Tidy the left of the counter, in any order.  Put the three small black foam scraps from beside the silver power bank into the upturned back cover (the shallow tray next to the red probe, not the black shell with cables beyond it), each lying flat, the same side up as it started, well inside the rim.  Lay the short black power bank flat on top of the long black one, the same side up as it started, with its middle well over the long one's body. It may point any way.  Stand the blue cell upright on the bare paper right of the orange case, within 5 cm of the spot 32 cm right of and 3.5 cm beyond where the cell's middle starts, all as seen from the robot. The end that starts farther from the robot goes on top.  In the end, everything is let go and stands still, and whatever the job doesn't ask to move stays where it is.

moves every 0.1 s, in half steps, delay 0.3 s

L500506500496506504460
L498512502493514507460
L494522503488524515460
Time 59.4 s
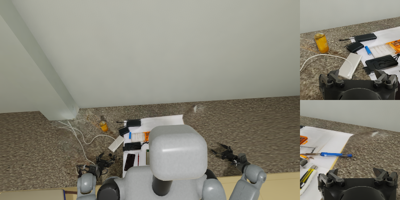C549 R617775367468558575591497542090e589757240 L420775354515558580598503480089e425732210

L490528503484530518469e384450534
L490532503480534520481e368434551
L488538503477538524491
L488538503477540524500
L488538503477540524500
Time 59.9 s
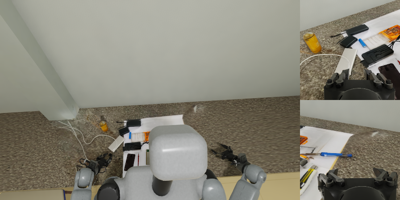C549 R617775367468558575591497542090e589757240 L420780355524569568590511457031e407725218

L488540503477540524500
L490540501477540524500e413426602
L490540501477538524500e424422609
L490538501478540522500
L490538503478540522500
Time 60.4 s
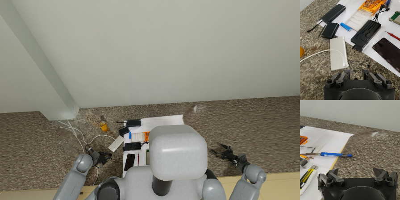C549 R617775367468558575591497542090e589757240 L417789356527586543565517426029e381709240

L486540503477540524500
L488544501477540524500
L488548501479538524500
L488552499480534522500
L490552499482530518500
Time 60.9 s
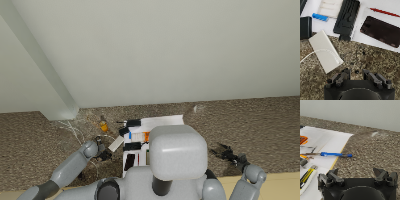C549 R617775367468558575591497542090e589757240 L416798357520597517530510405029e369692271

L492546497489520513500
L494538495493512507500
L497522494496506504500
L496508498
hold
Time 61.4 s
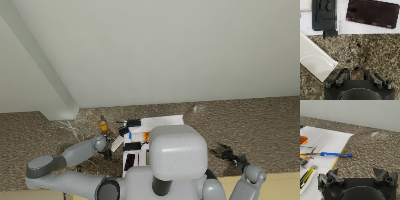C549 R617775367468558575591497542090e589757240 L414809358508600502508502400029e369683296

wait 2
L500506500
L502510502
L502510500
L500508502
L502504502
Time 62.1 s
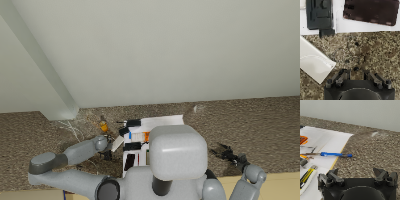C549 R617775367468558575591497542090e589757240 L414811357507600501506500400029e370682300

L502502502
L502502502498500500489
L502502502498500500489
L502500504500500500492
L502502502
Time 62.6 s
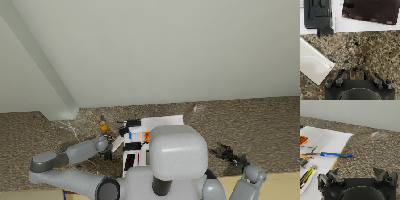C549 R617775367468558575591497542090e589757240 L414813357507600500506500400026e370683301

hold
hold
hold
hold
hold
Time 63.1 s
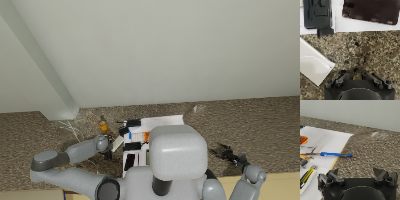C549 R617775367468558575591497542090e589757240 L414813357507600500506500400018e371683302

L500500500
hold
hold
hold
hold
L500502500
hold
hold
hold
hold
hold
hold
hold
hold
hold
L500504500500500500492
L500504500500500500492
L498502498500500500495
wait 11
L500482496
L502462496
L538460484
L569470471
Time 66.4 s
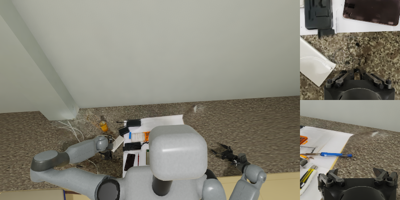C549 R617775367468558575591497542090e589757240 L414813357507600500506500400014e371683302

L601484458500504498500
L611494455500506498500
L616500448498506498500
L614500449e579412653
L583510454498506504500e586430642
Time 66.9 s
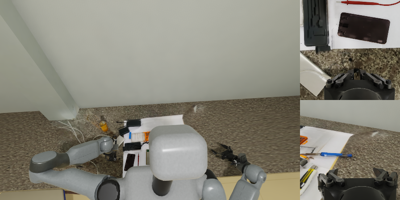C549 R617775367468558575591497542090e589757240 L431807351507600501506501400012e373680307

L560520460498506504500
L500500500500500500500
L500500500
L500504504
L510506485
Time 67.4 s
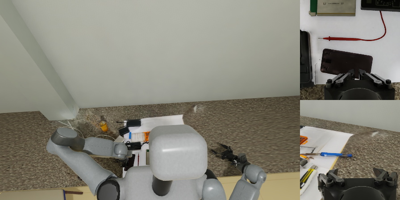C549 R617775367468558575591497542090e589757240 L450808343509600500504500400012e385671330

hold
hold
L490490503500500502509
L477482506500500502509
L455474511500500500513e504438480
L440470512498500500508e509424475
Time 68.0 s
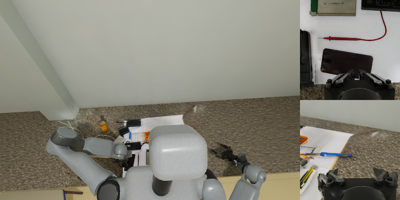C549 R617775367468558575591497542090e589757240 L450808344508600501505501400014e385669328

L416472519500500504505
L407480525
L415486521
L426490518e503466474
L448494513e507472489
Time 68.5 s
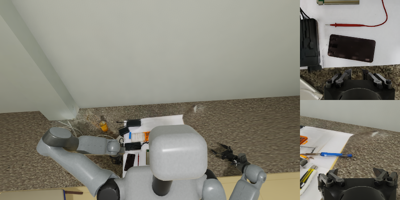C549 R617775367468558575591497542090e589757240 L435802347508600501503500400026e385657322

L459496508
L479498504
L490500501
hold
hold
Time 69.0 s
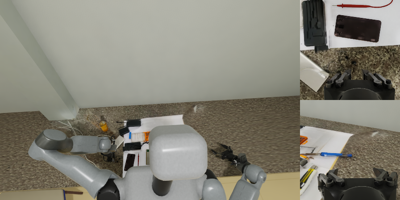C549 R617775367468558575591497542090e589757240 L423800351507600501505501400026e384652317

L506512501498506500500
L514526505498510500500
L517542508498512500500
L515552510500512500500
L508546505500506500500
L504534502
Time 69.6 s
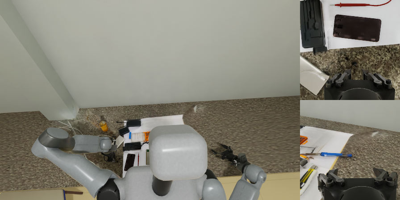C549 R617775367468558575591497542090e589757240 L425805351508600500499500400026e385655321

L500516502
L500504502
hold
hold
L504500504500502500500
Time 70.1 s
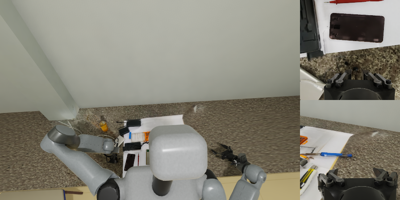C549 R617775367468558575591497542090e589757240 L426812351508600499496500400026e387660327

L505500507502504500500
L504502504
L502506500
L502506500
hold
L500502502500500500492
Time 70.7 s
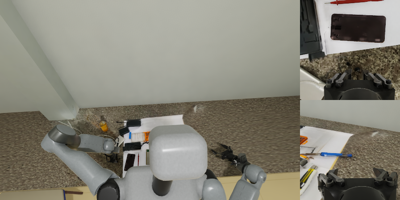C549 R617775367468558575591497542090e589757240 L427813352508600500495500400026e387661328

L500502500500500500492
L500502500500500500494
L502504500
hold
hold
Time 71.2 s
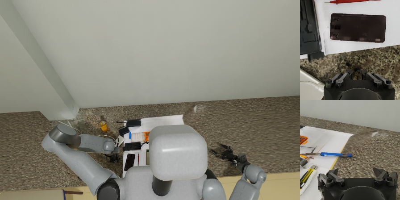C549 R617775367468558575591497542090e589757240 L427813352508600500495500400019e387661328

hold
hold
L498502498500500500493
L498502498500500500493
L498502498498500500495
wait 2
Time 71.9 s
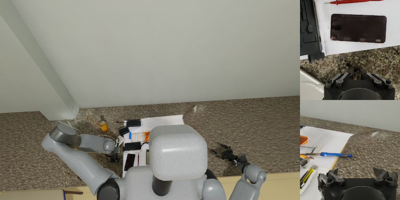C549 R617775367468558575591497542090e589757240 L427813353508600500495501400014e387661328

hold
hold
L500482498
L502466496
L534462485502498500500
L564468468
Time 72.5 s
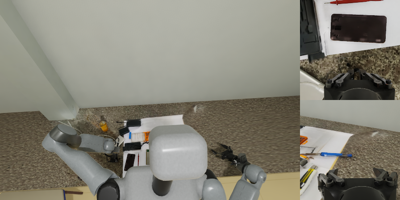C549 R617775367468558575591497542090e589757240 L427813353508600499495500400014e388661328

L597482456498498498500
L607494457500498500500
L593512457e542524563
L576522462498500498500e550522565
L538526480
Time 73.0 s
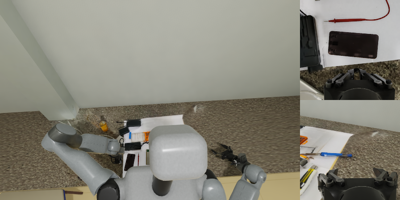C549 R617775367468558575591497542090e589757240 L442807346506600501498501400014e390660330

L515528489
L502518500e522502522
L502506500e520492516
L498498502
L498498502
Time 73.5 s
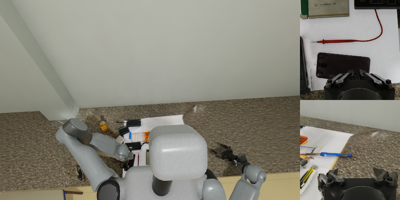C549 R617775367468558575591497542090e589757240 L452813341507600499499500400012e396665340

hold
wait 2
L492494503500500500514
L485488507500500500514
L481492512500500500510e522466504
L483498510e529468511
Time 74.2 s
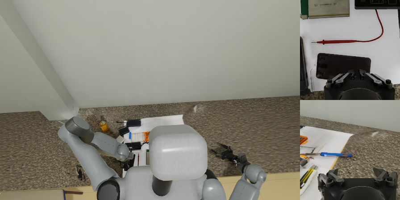C549 R617775367468558575591497542090e589757240 L451812342507600500498500400016e399663342

L485500511
L494500503
hold
hold
hold
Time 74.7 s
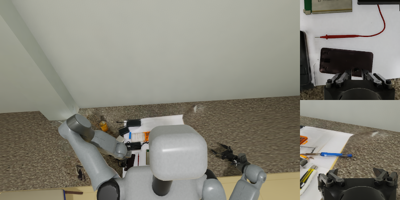C549 R617775367468558575591497542090e589757240 L448811344507600499498500400026e402659343

L498506500502500498500
L496510500
L496508496e515496512
L498504500e523490514
L498502502500500500493
L498502502500500500493
L498504500500500500495
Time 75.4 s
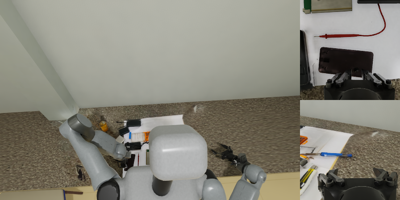C549 R617775367468558575591497542090e589757240 L448812343508600500498500400026e403659344

L500504500e521494512
Le521494512
hold
hold
hold
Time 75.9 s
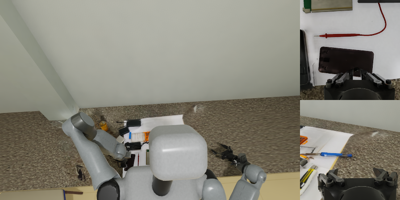C549 R617775367468558575591497542090e589757240 L448813344508600500498500400019e406658345

L498502500500500500492
L498502500500500500492
L498502500500500500494
hold
hold
hold
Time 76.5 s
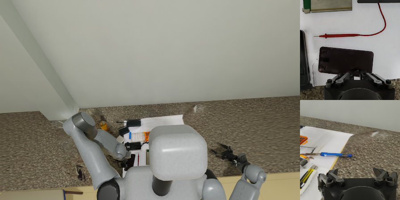C549 R617775367468558575591497542090e589757240 L448813343508600500498500400015e407657346

L506492497502500502509
L515484493
L523492490
L523506492e528506521
L515508491e526504519
L505502494
hold
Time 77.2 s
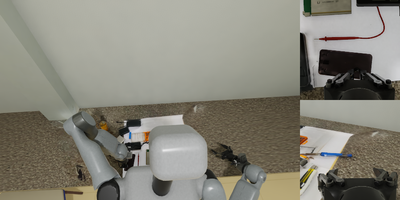C549 R617775367468558575591497542090e589757240 L450812343507600501499501400015e408657346

hold
hold
hold
hold
hold
hold
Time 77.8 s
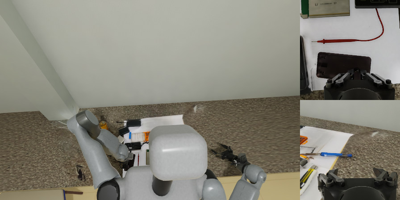C549 R617775367468558575591497542090e589757240 L451813342507600501498501400015e411658348

hold
L502500500500500500514
L502498500500500500514
L500480502500500500510
L498464504e511456487
L467462523498500500495e503446474
L439468542498500502495
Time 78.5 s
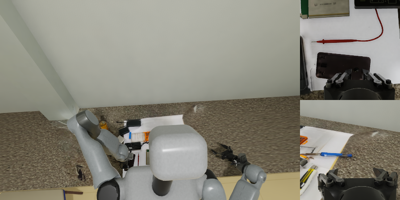C549 R617775367468558575591497542090e589757240 L452811342507600501498501400028e411655347

L415486568502496502495
L408498573
L419518560500494502500
L439530548e474530499
L467536523e477536506
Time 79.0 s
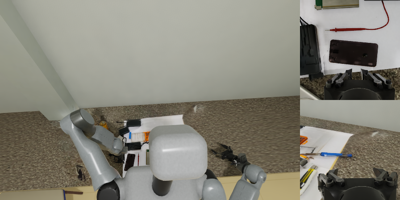C549 R617775367468558575591497542090e589757240 L438805352508600499499499400023e409648342

L489532511
L502518504
L500506502
hold
hold
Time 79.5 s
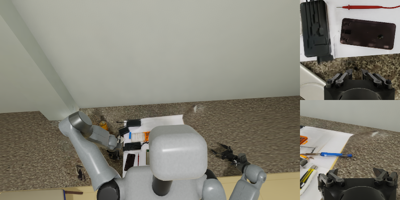C549 R617775367468558575591497542090e589757240 L430812357507600499501499400023e406652342

L502504504
L501508506504500498500
L499506506
L500504500
L500504498500500500491
L500504498500500500491
L500504500500500500494
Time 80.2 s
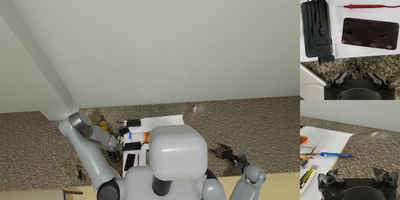C549 R617775367468558575591497542090e589757240 L430813358508600501501501400023e405653343

L500504500
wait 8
L500502502500500500494
L500502502500500500494
hold
hold
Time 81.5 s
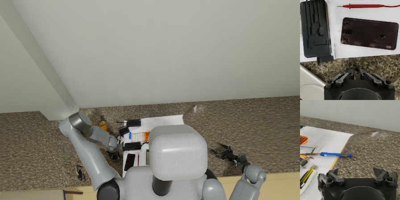C549 R617775367468558575591497542090e589757240 L430814358508600501501501400012e405654343

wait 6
L510488499500504500500
L522474500
L556478502498512500500
L584490501498520500500
L595500498498522500500
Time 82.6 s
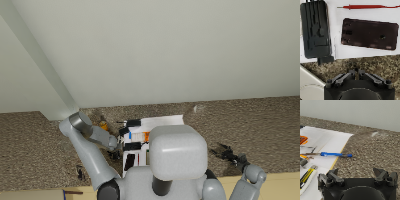C549 R617775367468558575591497542090e589757240 L431812358508600501500501400009e406654343

L591504495498520500500e533520532
L565510497500512500500e518524522
L541516496500506500500
L517512496
L506504499
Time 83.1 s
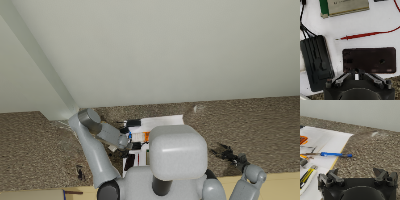C549 R617775367468558575591497542090e589757240 L452811359508600499484500401009e415654349

hold
hold
hold
L500498500500500500523
L500498500500500500523
L498482500500502500516
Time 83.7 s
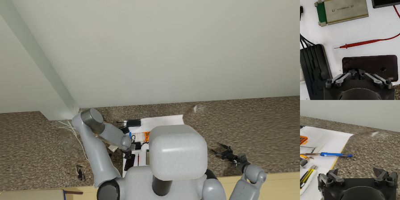C549 R617775367468558575591497542090e589757240 L454813359507600499483500401009e416656351

L496466500
L467460505498508500500
L437464510498512500500
L404480516500512500500
L391494521502514500500e452488461
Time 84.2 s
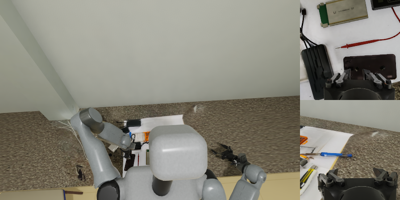C549 R617775367468558575591497542090e589757240 L453807359508600498480500402031e414652348

L381502520500514502500e450498463
L385502520500516502500
L385502522502516502500
L385500520500514502500
L412514515500510502500e467520485
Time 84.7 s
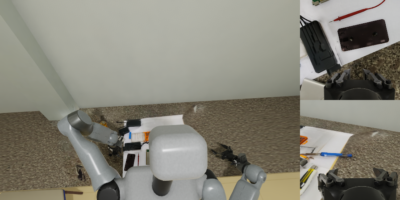C549 R617775367468558575591497542090e589757240 L427805364508600497465500406031e406648340

L436530514500508502500e470532495
L472534501
L488528503
L498516502
L498506500
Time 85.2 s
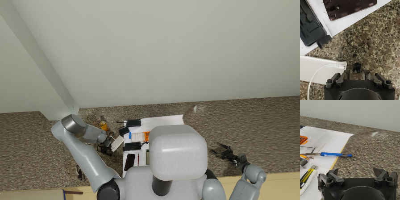C549 R617775367468558575591497542090e589757240 L409810367507600496456499410031e400652337

hold
hold
L502500500502502500500
L506500499
L506504497
L502506498
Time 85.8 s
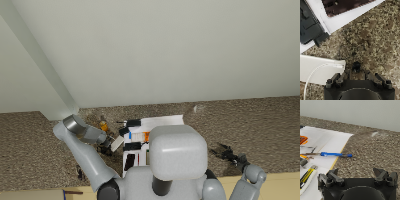C549 R617775367468558575591497542090e589757240 L409812367507600496456500410031e400654338

L500504498
L500502500
L500502502502500500493
L500502500502500500493
L500504498500500500495
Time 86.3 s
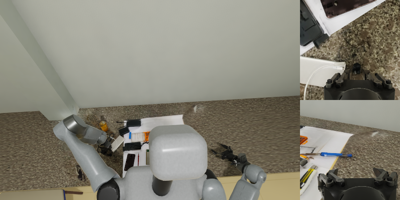C549 R617775367468558575591497542090e589757240 L410813367507600497455500411031e400655339

L500504496
hold
hold
hold
hold
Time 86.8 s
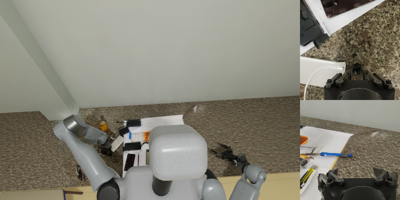C549 R617775367468558575591497542090e589757240 L410813367507600497455501411025e400655339

L498500500500500500493
L498500500500500500493
L500502500500500500495
hold
hold
hold
L500500500500500500506
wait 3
L508486497500498500509
L519472492500494500500
L550478479500484500500
L576492466498478500500
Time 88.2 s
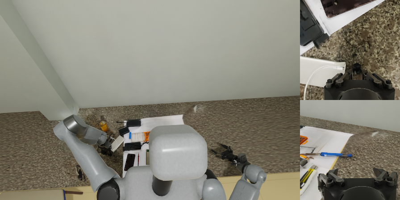C549 R617775367468558575591497542090e589757240 L410813367507600497455501410022e400655339

L601498454496476498500
L609500455498474498500e494516503
L614500451498474498500e489526505
L614500449498474498500
L601502454498478498500
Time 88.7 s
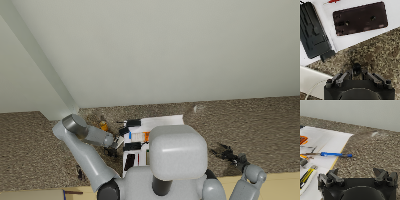C549 R617775367468558575591497542090e589757240 L428810360506600499475501403022e400654339

L589504459498480498500
L561510472498488498500
L540516482498494498500e531512531
L515512491e528500523
L500504496
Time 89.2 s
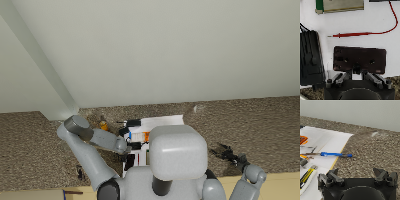C549 R617775367468558575591497542090e589757240 L450811351507600500496500400022e401660342

L496502498
hold
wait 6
L500498498500500500514
L500498498500500500510
L497482506500500498506e518470502
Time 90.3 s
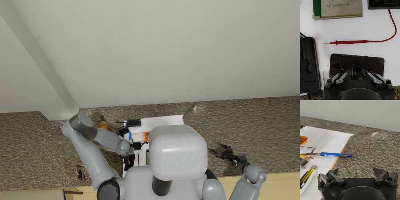C549 R617775367468558575591497542090e589757240 L452812350507600500497500400022e404661345

L497468514500498498500e521452494
L489446531502494496500
L486432539501492494500
L477438566503486490540
L471452589505482486540
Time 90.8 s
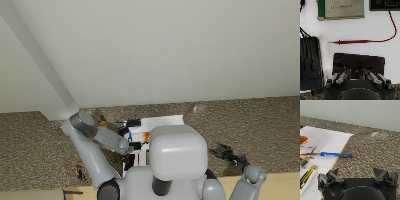C549 R617775367468558575591497542090e589757240 L452808352509600500498500400032e405656344

L461474603505478486538
L460490611506478484519
L458498614506478484508
L458498614506476484500
L460496615506478484500e472546497
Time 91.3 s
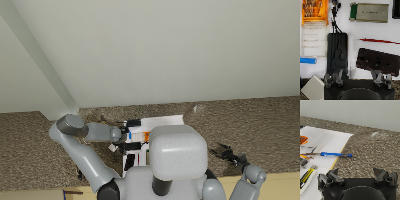C549 R617775367468558575591497542090e589757240 L445797373521598504514501401079e399650334

L460496615506478484500e474552501
L460498615506478484500
L460502613506478484500
L462510599505482488500
L467516587503488492500
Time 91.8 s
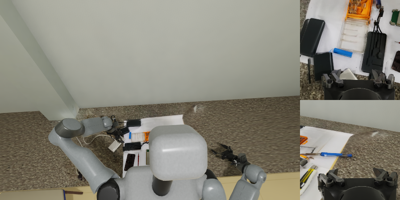C549 R617775367468558575591497542090e589757240 L436796400534593512533500405080e394660336

L480514562502494496500
L483510545502496498500
L494504519
L499500508e494510497
L504496502e492506495
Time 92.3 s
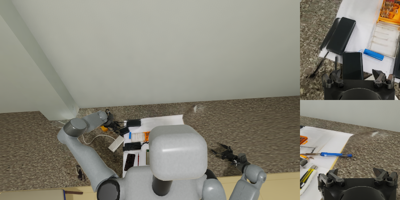C549 R617775367468558575591497542090e589757240 L429800418539591517542500409080e396670341

hold
hold
hold
L504516502500496500500
L512534505
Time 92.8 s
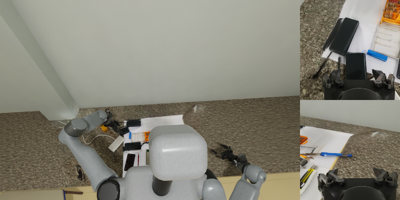C549 R617775367468558575591497542090e589757240 L429800419539590518542500409080e396672342

L517546506500496500500
L521546512
L519538512
L515530510
L509514509502498500460
L504506504502498500460
